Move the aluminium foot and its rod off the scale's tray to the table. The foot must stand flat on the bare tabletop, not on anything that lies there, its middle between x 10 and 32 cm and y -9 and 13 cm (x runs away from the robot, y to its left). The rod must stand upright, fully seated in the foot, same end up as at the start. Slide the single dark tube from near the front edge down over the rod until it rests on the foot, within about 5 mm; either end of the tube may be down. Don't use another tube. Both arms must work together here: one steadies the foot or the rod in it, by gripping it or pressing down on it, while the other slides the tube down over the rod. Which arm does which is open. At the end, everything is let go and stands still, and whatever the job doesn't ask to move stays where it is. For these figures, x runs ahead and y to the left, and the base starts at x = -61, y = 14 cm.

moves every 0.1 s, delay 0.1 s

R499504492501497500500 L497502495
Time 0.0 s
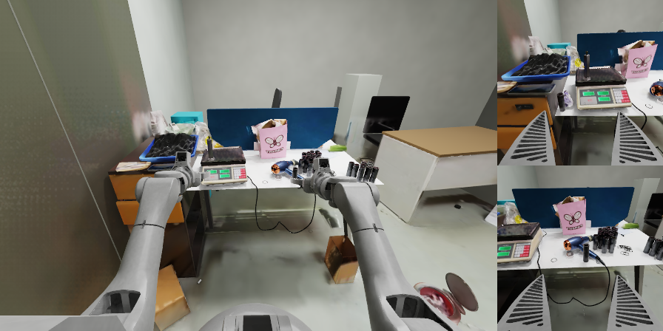C528 R561617439498544590600502501119e553595282 L439610440493540591600502506119e438594282 E500527

R499508485502493501500 L495504489
R499514475503489501492 L491508482500501500494
R501517468503487500492 L490511478499501499494
R502514477502491500500 L492509484
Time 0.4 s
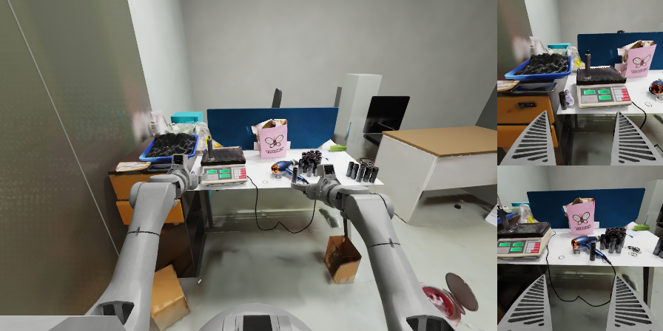C528 R559621431484541590599503516110e561599274 L436611435494540591600502506113e436596277 E500527

R502515477502491500494 L493510482500501500494
R498515471503488501494 L490511477500501499494
R501515474502491500500 L490511480
R500515474502490500493 L491510479499501500493
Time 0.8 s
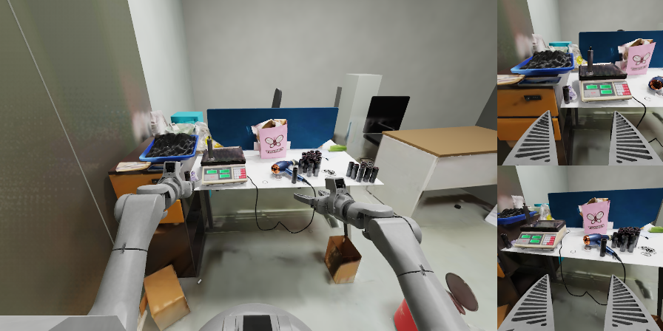C528 R560626423473538589596503528104e569602265 L433614428495540591600501505106e434598270 E500527

R498516470503487501493 L489511475500501500493
R502517475502490501500 L490511479
R501517475502490501494 L491511479500501499494
R498516470503487501494 L489510476500502499494
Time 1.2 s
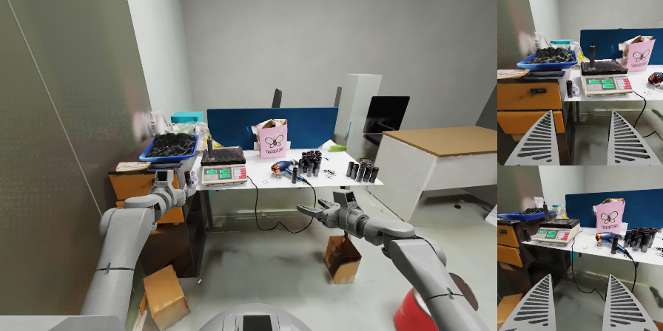C528 R559631413459534585591504542095e577603257 L429617420496540591600501504097e432600261 E500527

R501515475502490500500 L491510480
R501516475503490500493 L492510480499501500494
R499515473503489501493 L491508479500501499494
R502514476502491501500 L491508481
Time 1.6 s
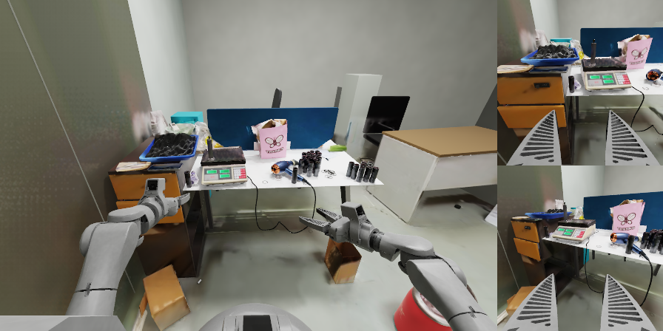C528 R558637402445530578582502557085e582602253 L425621412497541591600500503088e430601253 E500527

R502510481502492501495 L494507485
R501509483502493501495 L496505489
R501507487502494500500 L497504491
R501504490502495500500 L497503492
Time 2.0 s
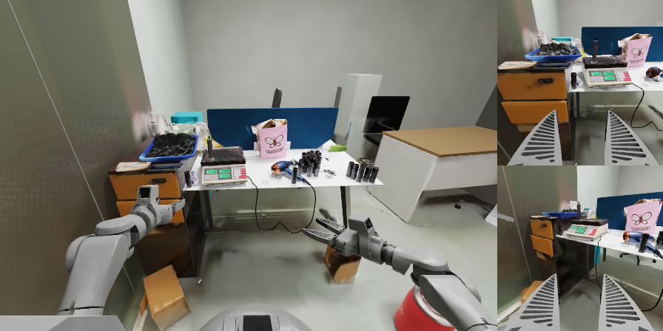C528 R558642394436528572575502566078e585601253 L422623407498541591600500502086e429601246 E500527

R501502492501496501500 L497502493
R500501495 L499501496
R500500497501499500500 L500501497500501500494
R500500496502498500500 L499501497500501500494
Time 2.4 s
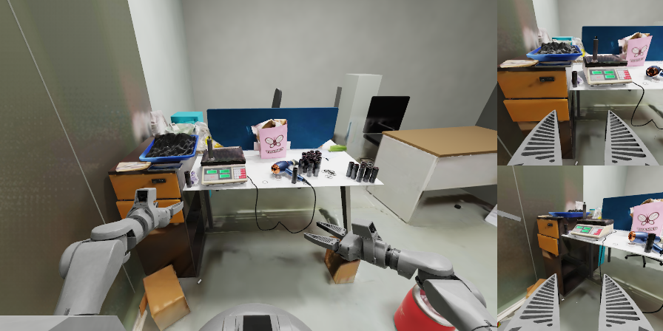C528 R558643391433527569572501569078e586601254 L422624405498541591600500502084e428601244 E500527

R500503494501497500500 L498501496
R500502494501497500500 L498500496
R499501495 L499500496
R498500497 L500500497
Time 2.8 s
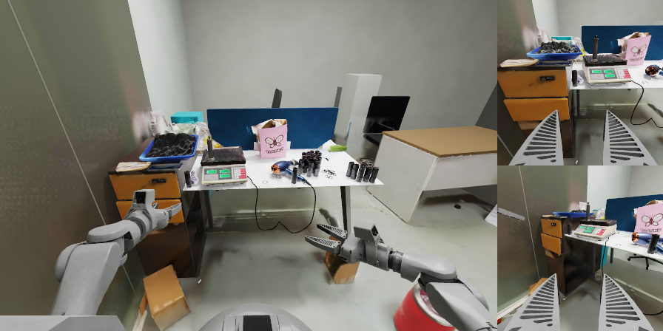C528 R559644389431526567570500571078e587601255 L421625403498541591600500502080e428601243 E500527

R498500499
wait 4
B505499500
B510498500
B514497500
B518496500
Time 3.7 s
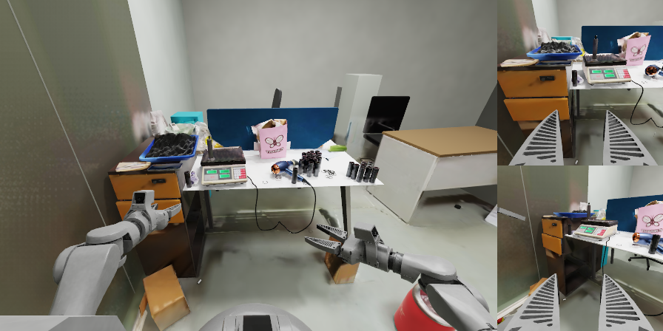C528 R558644389431526567570500572078e587601255 L421625403498541591600500502080e428601242 E500527

B520496500
B521495500
B522495500
B522495500
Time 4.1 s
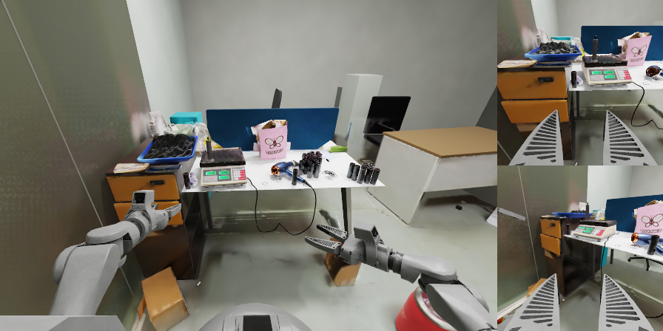C527 R559642390432526569571500570078e585598256 L422623407500541591600500499080e426599246 E500527

B522495500
B522495500
B522495500
B522495500
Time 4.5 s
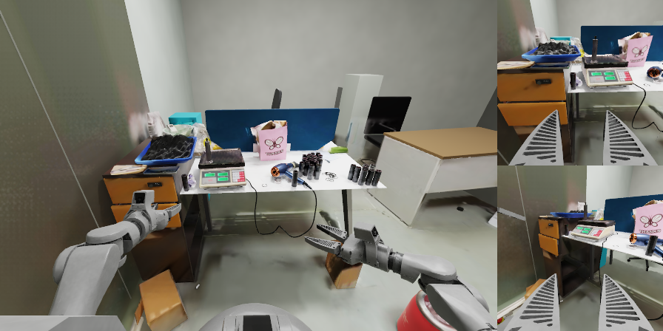C527 R559643389432526568571500571078e585599255 L422623406500541591600500500080e426599245 E500527

B522495500
B522495500
B522495500
B522495500
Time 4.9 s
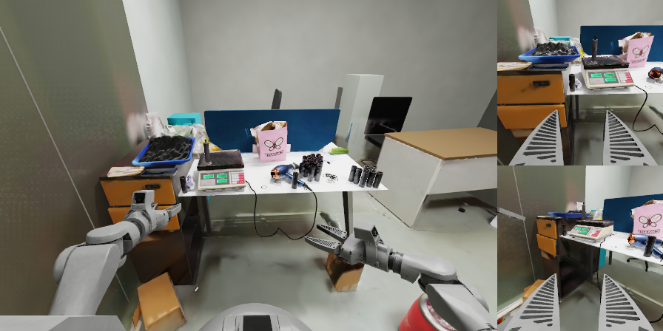C528 R559644391431526568570500571078e586600257 L421625407499541591600500500080e427601246 E500527

B522495500
B522495500
B522495500
B522495500
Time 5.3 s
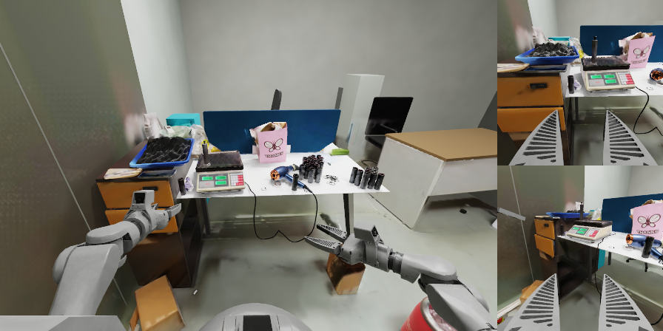C527 R554641391431526567570500572078e582598257 L416622406499541591600500501080e423598245 E500527

B522495500
B522495500
B522495500
B522495500
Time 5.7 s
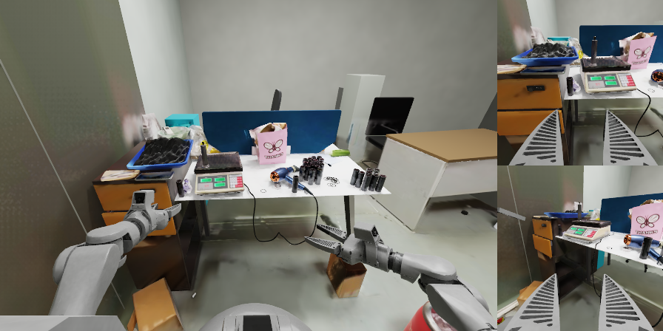C527 R558645389432526569571500570078e584601255 L421626407501541591600500499080e424602246 E500527

B522495500
B522495500
B522495500
B522495500
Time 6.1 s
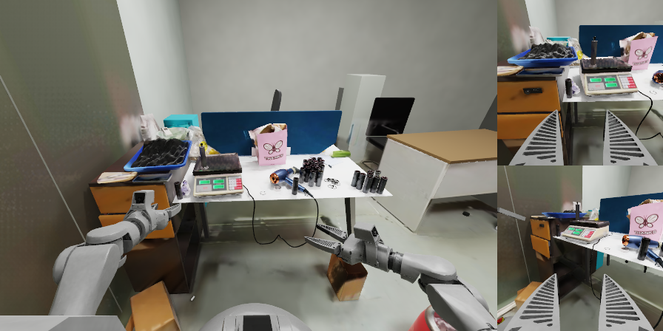C527 R558644388431526568570500571078e585600254 L421624404500541591600500500080e426600243 E500527

B522495500
B522495500
B522495500
B522495500
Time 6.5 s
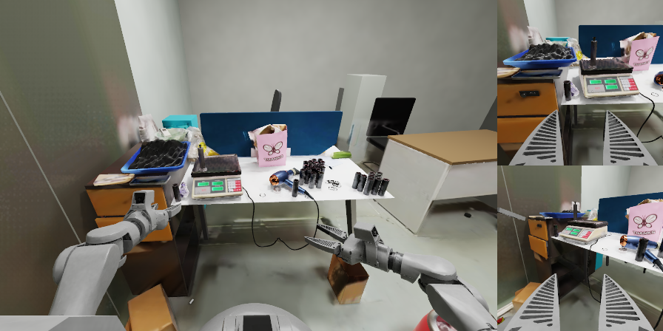C527 R563643390432526568571500571078e589599255 L426623406500541591600500500080e430600245 E500527

B522495500
B522495500
B522495500
B522495500
